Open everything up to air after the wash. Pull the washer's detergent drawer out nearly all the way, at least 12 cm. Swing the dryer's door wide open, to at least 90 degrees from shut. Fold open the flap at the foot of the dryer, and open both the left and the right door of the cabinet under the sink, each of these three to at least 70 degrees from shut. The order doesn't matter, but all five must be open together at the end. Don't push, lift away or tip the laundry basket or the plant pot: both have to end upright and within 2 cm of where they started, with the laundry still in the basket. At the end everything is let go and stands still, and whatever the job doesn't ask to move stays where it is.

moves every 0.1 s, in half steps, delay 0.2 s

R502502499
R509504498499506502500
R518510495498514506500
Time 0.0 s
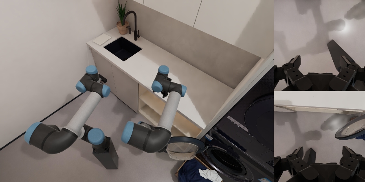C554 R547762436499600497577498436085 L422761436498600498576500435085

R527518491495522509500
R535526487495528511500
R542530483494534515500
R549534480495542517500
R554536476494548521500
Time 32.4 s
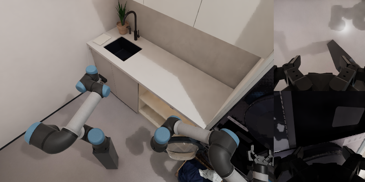C554 R705753327524467591406515530085 L422761436498600498576500435085

R495492496
R493492494500498500500
R489492489500496500500
R487492486501494498500
R480494482501494498500
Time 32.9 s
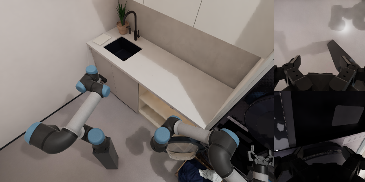C554 R705753326523467592405514529085 L422761436498600498576500435085

R479494480501492498500
R475494477501492498500
R474494474501490498500
R472494474501492498500
R472496474502490501500
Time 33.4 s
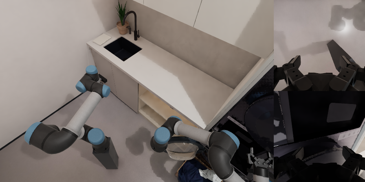C554 R700752322517466593404515523085 L422761436498600498576500435085

R480496482
R480496482501494498500
R479498480501494498500
R480496482
R478496481500494500500
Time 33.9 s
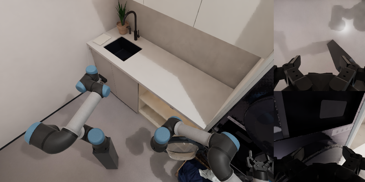C554 R696752318512465593403515518085 L422761436498600498576500435085

R476496481501494498500
R480496482501494498500
R480494484501494498500
R478496481500492500500
R480496484500494500500
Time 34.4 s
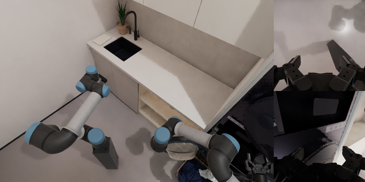C554 R692752315507465593402514513085 L422761436498600498576500435085

R477496485502494499500
R476496483502494499500
R477496485501494498500
R477496485500494500500
R475496485500494500500
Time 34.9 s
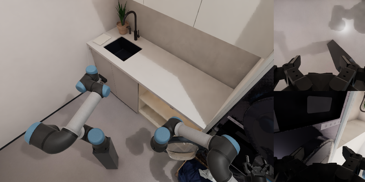C554 R687752312502464593401514508085 L422761436498600498576500435085

R479494486500494500500
R478494488501494498500
R477494487501494498500
R471494484502492499500
R473494484502492501500
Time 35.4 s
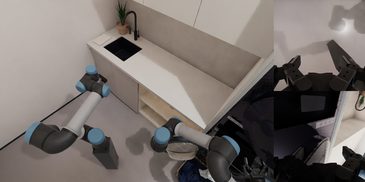C554 R683752309498463593401514504085 L422761436498600498576500435085

R477498487
R478502490
R479504492
R479502492499502498500
R485502494
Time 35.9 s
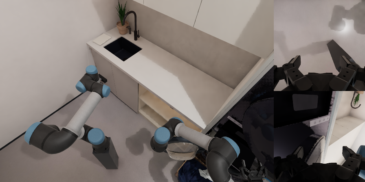C554 R679753307495462592401514500085 L422761436498600498576500435085

R488504497
R504502501
R513498504
R521496506
R519498505
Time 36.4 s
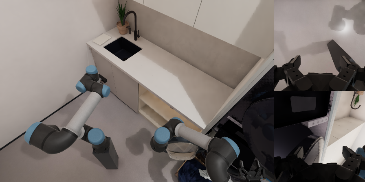C554 R678755306495462593401514501085 L422761436498600498576500435085

R517500505
R518500503500498500500
R515500504
R512500503
R510500503
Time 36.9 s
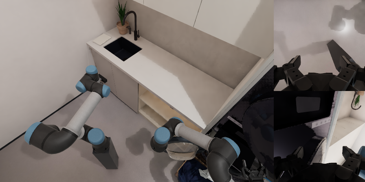C554 R683754307494463593401515500085 L422761436498600498576500435085

R512500503
R512500503
R511500505
R510500503
R509500505
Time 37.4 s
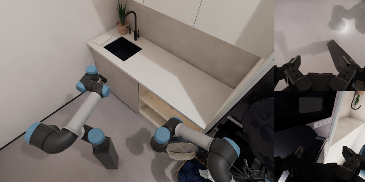C554 R685754308494463593401515500085 L422761436498600498576500435085

R508500502
R507500504
R506500502
R506500502
hold
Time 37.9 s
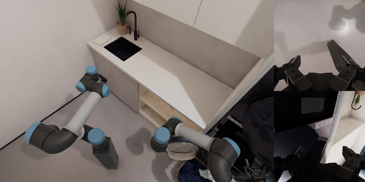C554 R686754309494463593401515500085 L422761436498600498576500435085

R504500501
R504498501
R506498502
R506498502
R505500504
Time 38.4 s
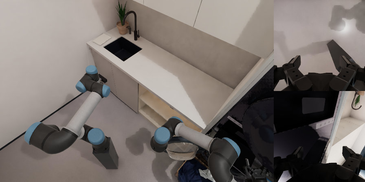C554 R687754309494463593401515500085 L422761436498600498576500435085

R505500504
R508500502
R506498502
R504500501
hold
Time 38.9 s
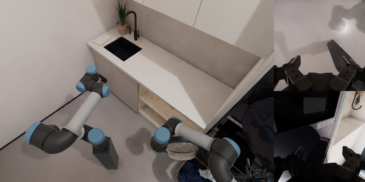C554 R688754310494463593401515500085 L422761436498600498576500435085

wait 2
R500492500
R498486499
R496482499
R494480498
R492480498
R489478495
